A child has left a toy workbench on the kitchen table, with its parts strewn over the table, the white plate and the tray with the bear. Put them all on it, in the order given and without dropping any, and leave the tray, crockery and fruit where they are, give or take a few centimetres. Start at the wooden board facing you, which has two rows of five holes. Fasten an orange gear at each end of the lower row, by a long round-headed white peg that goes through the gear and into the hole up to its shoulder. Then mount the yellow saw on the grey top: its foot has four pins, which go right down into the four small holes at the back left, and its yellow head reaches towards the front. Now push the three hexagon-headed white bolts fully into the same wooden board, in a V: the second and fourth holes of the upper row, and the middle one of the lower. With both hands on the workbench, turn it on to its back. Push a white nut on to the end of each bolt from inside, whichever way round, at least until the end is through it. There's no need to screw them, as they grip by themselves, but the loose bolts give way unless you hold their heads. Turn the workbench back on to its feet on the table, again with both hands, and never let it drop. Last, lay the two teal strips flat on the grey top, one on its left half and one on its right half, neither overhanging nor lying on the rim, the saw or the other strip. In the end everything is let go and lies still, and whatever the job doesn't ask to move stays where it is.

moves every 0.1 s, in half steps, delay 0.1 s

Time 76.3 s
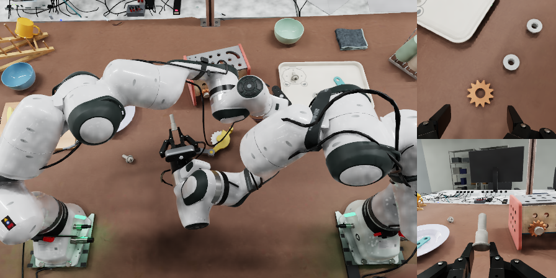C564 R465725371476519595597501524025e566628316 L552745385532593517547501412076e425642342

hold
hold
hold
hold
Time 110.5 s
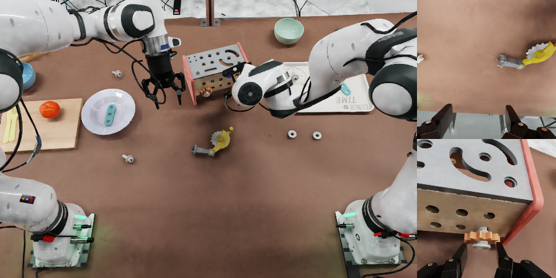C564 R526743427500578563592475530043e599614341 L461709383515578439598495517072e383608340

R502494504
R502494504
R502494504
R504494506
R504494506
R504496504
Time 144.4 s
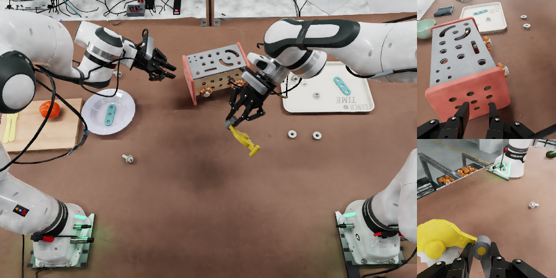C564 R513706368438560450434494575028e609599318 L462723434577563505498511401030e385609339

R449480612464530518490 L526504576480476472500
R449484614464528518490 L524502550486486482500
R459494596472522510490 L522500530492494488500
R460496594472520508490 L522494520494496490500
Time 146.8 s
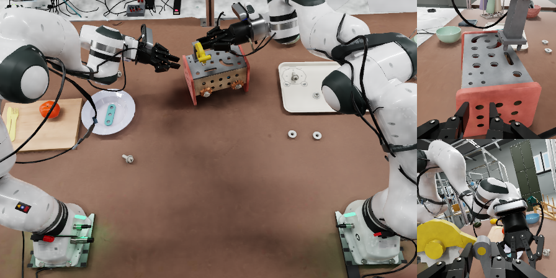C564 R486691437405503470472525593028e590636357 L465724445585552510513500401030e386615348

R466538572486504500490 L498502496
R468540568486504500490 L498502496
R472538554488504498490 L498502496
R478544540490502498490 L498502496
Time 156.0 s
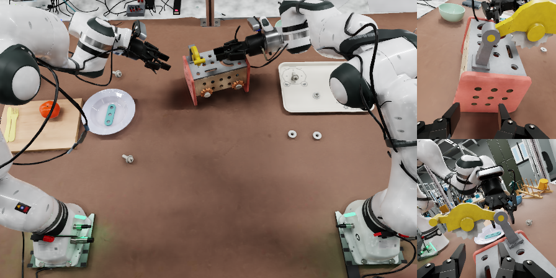C564 R502708439403511481486540591048e595633357 L456721442578562503521479404054e384612344

R570502422490518482500 L480490474474490516500
R578504420490520480500 L478492472470490518500
R564498434492516486500 L482490476476492516500
R566494432492516484500 L480490480476492516500
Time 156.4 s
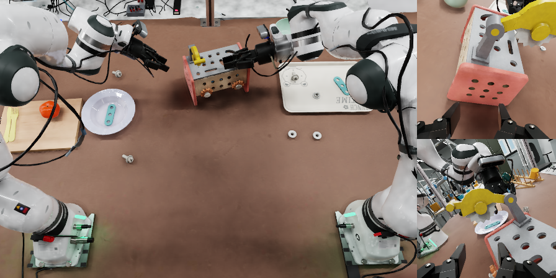C564 R509709431403518486495545589048e598622350 L454722440575567500526470408054e384611343

R572496430490518482500 L478490482476490518500
R580500426488520480500 L478490482472488520500
R562494440490518486500 L484488486480490516500
R566492438488520484500 L484488488480488518500
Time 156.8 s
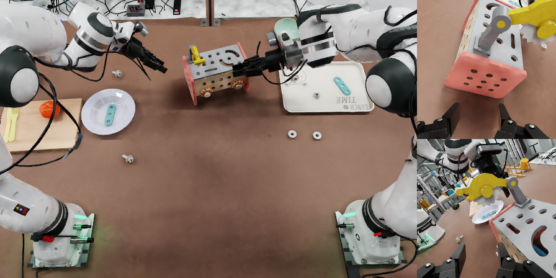C564 R518711422404528493507548588048e603612340 L452722438569572495534461414054e384610342

R572494438486520482500 L480490488478486520500
R578498434482522478500 L478492488476486522500
R586498432480526476500 L476490488474482526500
R592498432480528476500 L474490490474480528500
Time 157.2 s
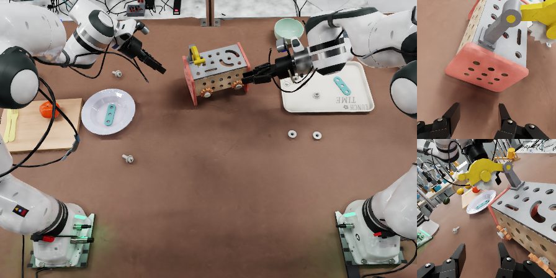C564 R527713415408538499520550584048e609605331 L449723436564576492543456421054e385610341

R582496440482526480500 L476490492476482526500
R584498442480526478500 L476490492476478526500
R588502446478528476500 L472494492476476530500
R570500458482524482500 L474494494480480526500
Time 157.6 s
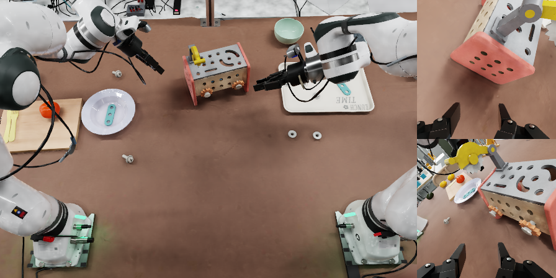C564 R539715408415552506537552577048e617599321 L447723435556582488555452432054e386609340

R572502464482526480500 L472494494480478528500
R578508468480528476500 L470494496480474532500
R586518478476532472500 L464498496478468536500
R586518484476536470500 L464498498480464538500
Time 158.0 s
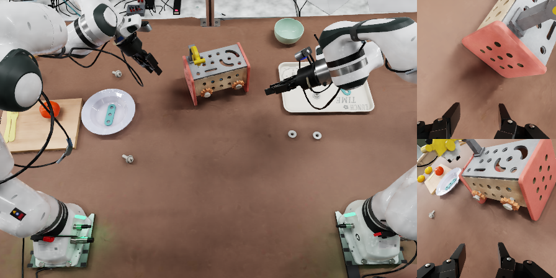C564 R551718406424565512553550568048e623596314 L443724434546587485569454444054e387609340

R580522496476536470500 L464500500482462540500
R578526506476536470500 L462502504484462540500
R574530520476536470500 L462504506486462540500
R574534534474536468500 L460504510490460540500
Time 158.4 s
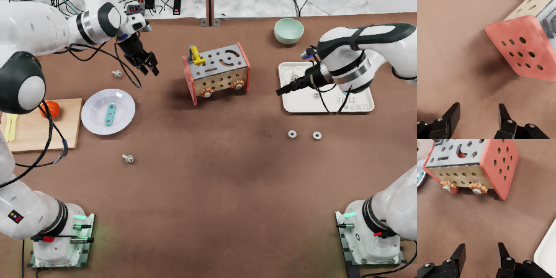C564 R563722407440579515572544553048e626595311 L439725433534593484585463463054e389609339

R572540548476536468500 L460508512492460540500
R566546564476536470500 L462510514494462538500
R550544560480530476500 L468510516496470532500
R544548568480528476500 L470510518500472530500
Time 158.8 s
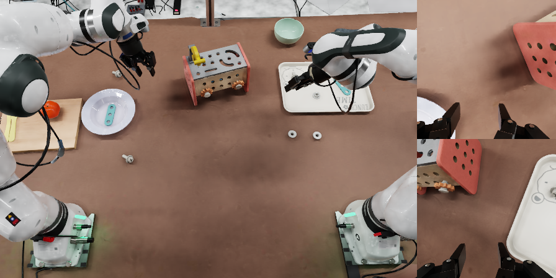C564 R573725413457589515586535538048e624596313 L434726432521597485595476481054e391609338

R544550576480528476500 L468510520502470530500
R542548574482526478500 L470510520502472530500
R542548580480526478500 L470508522504472528500
R542548584478526478500 L470510526506472528500
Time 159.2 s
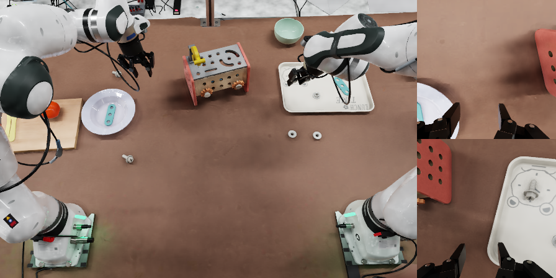C564 R577729422468594515592527528048e619598320 L430727433513598485599486493054e392610337

R544548590478526476500 L468510526508470528500
R534538568482520482500 L476508526508478524500
R532538570484520482500 L476508526508478522500
R532538574482520482500 L476508528510476524500
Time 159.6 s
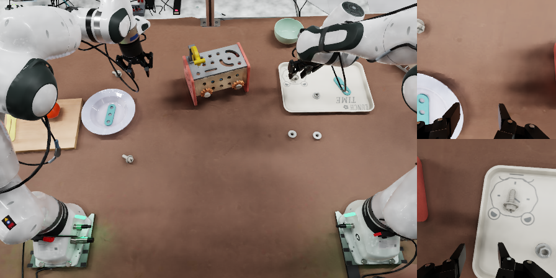C564 R582734434481598511597517516048e611604331 L427729434504599487600497507054e395611337

R536538584482522480500 L470510530512472526500
R530532568484518484500 L476508528510478522500
R532536574486520482500 L476508528512478522500
R532538576484520482500 L474508530514476522500
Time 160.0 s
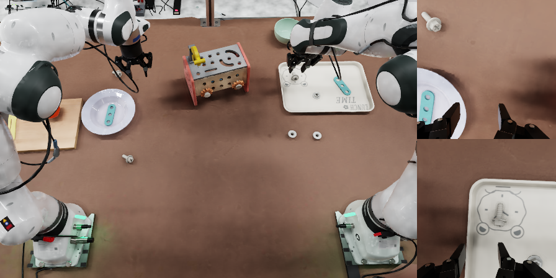C564 R585738445490599507599510509048e605611340 L424731435497599490598505518054e397611337

R534538586484522478500e466582582 L470510532516474524500
R530530570486518482500 L476508528514480520500
R522524548490514488500 L470512530516474522500
R514518522492510494500 L464516532520468526500
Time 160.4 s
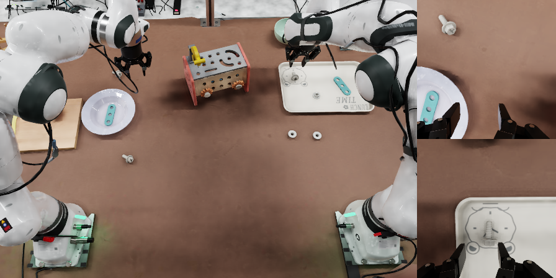C564 R588742455498600503600501502048e601618348 L421732437490599494595511530054e399612337

R510510504492508498500 L456520538526462528500
R508504496492506498500 L454522538530460528500
R508502494492506500500 L452526538532458526500
R508502496494506500500 L450526536534458526500
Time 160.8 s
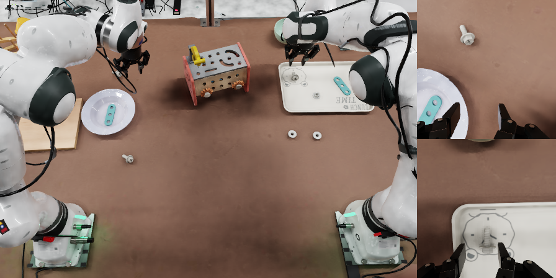C564 R588743457500600501600500500048e600621351 L417734441482598500588517545054e402614337

R508504498 L450526538536460524500
R504506500 L450526540538460522500
R500504500 L452526540538464518500
L456522538536468514500
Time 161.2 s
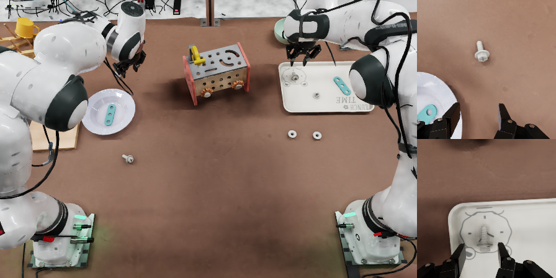C564 R590743457500600499600500498048e600622351 L410739446470595510572516567054e408618336

L460518534532474512500
L470510524522484510500
L476506520520486510500
L478504518518488508500
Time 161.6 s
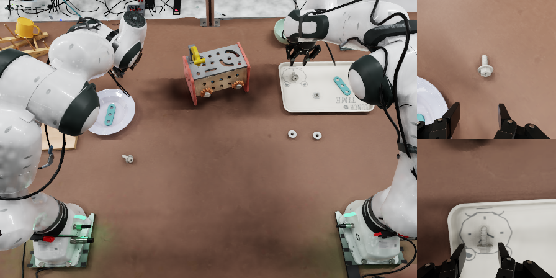C564 R590744457500600499600500498048e600622352 L405742449464592518562509578054e413621336

L478504518520488508500
L478506518518488508500
L478506516518488508500
L478508518518488508500
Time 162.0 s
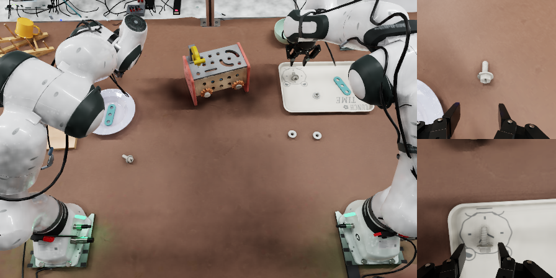C564 R590743457500600499600500498048e600622352 L403743451462590521557505582054e415623336

L482504514516492508500
L486502510512496506500
L490500508508498506500
L492496506508498504500
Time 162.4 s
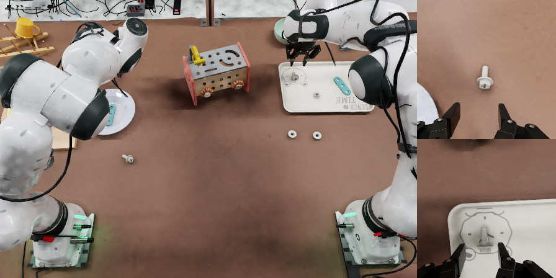C564 R590743457500600499600500498048e600622352 L402745453460588524554502584054e417625336

L492496506506498504500
L492496504506500504500
L494498502504500504500
L496500500
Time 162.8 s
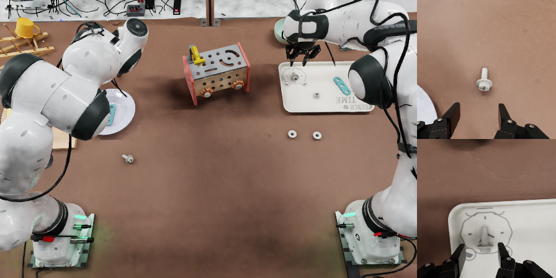C564 R589743457500600499600500498048e600622352 L401744453459588525554501584054e417625336

hold
hold
hold
hold
